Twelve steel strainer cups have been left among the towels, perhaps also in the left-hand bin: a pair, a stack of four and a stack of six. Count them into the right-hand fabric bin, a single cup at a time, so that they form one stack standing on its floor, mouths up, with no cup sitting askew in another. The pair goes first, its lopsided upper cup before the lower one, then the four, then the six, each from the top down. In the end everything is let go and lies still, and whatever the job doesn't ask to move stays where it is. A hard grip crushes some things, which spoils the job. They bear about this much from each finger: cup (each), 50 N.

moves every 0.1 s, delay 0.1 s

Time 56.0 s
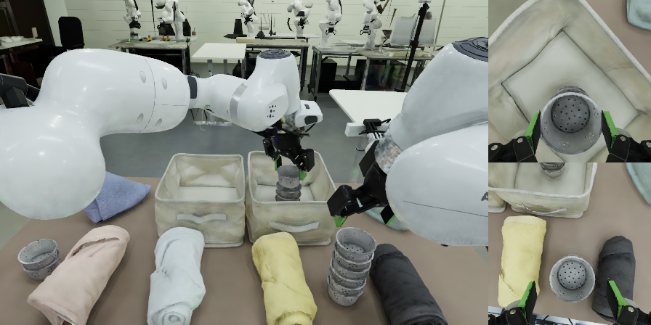C529 R555592362494591542599500514088e602523225 L535610434523594525574500433075e437543332

L499508500
L500510501
L500509501
L500507501
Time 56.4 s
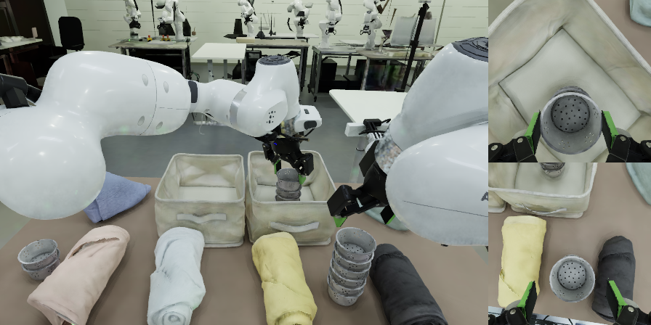C529 R555592362494591542599500514088e602523225 L535613434523594525574500433075e437543333

L500507501
L500507501
L500505501
L500502500500500500514
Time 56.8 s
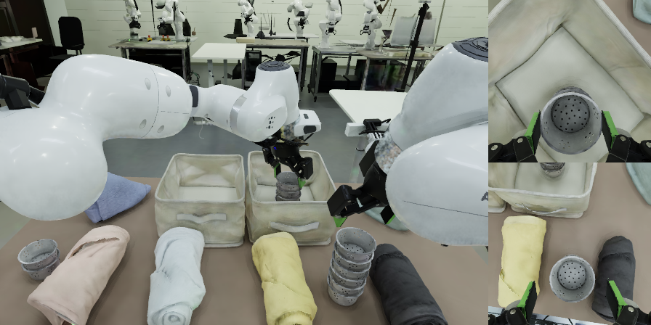C529 R555592362494591542599500514088e602523225 L535615434523594525574500433075e438544333

L500502500500500501512
L500502500500500501512
L501501500500500500506
hold
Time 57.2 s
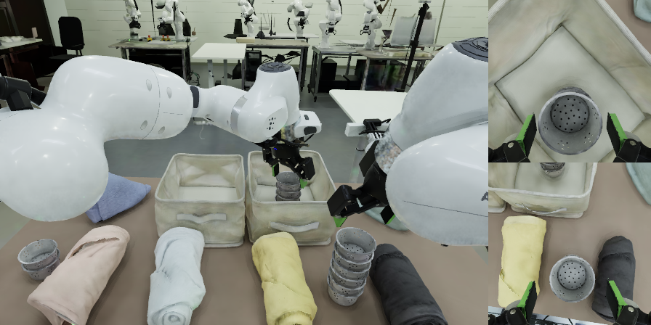C529 R555592362494591542599500514088e602523225 L535616434522594525574500433087e438544333

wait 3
L500487500
L500474500
L484463494
L469463487500501500500
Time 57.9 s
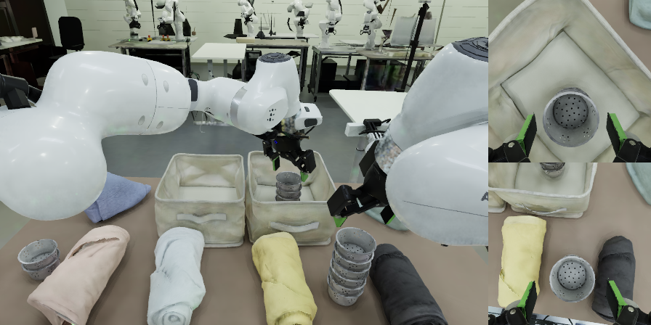C529 R555592362494591542599500514088e602523225 L534607434523594525574500433087e435540331

L461477485
L464489485501501499500
L469500487
L469499487
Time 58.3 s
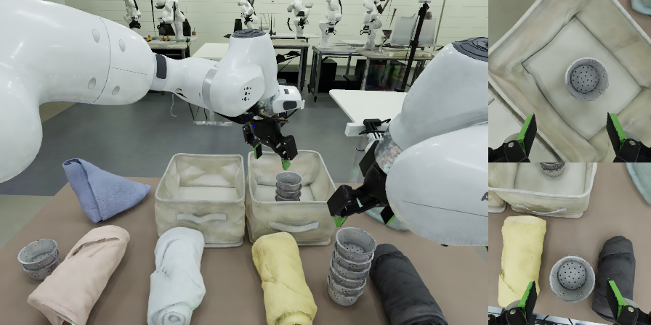C529 R555592362494591542599500514088e602523225 L519600429523594526574500433087e425526323

L466496486500501499500
L466497486
L467500486501501499500
L467500487
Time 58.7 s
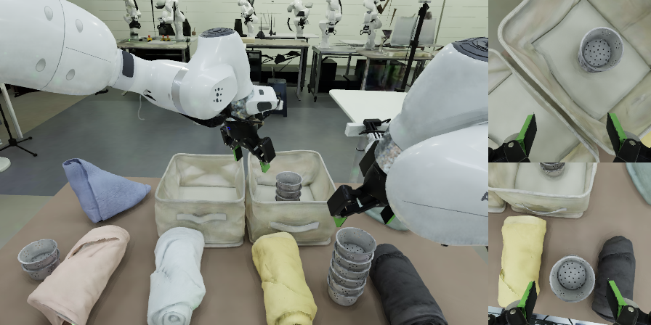C529 R555592362494591542599500514088e602523225 L505598424524593526573500432087e417518315

L467500486
L467501486500501499500
L467501487
L467501486501502499500
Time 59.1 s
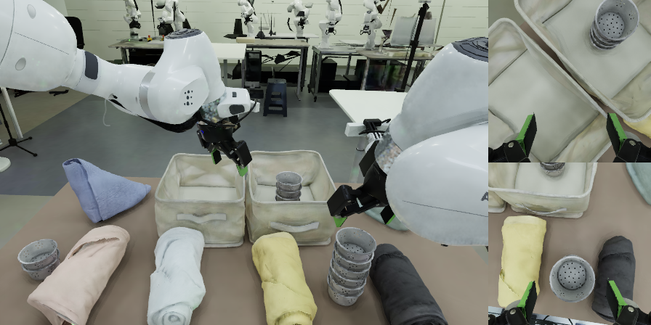C529 R555592362494591542599500514088e602523225 L491598419525593526573500431087e410512306

L467501486
L467502486
L467503487
L468502487501501499500
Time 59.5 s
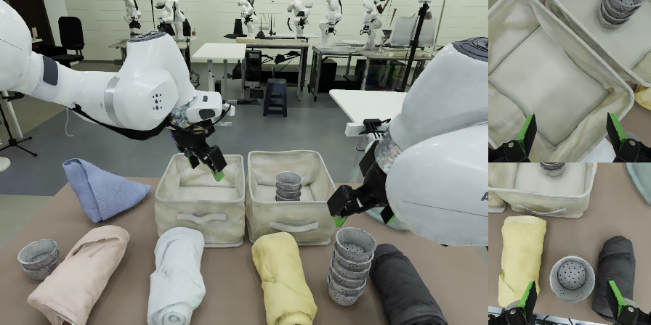C529 R555592362494591542599500514088e602523225 L479599414526593527572500431087e404509298

L468503486
L467504485
L467504486501501500500
L468503487
